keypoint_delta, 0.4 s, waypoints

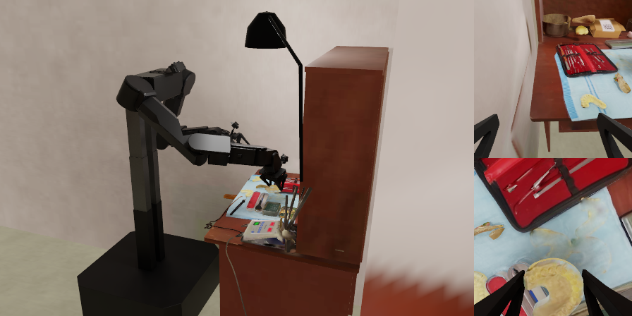R 169 743 1673, 22 94 26, 75 1 -67, 59. L 40 680 2014, 88 35 -30, -33 2 -94, 99. Camera 804, 0 34 94, 100 0 0

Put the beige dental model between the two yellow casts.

R434496619493500477449499561 L500500500502500504499500496
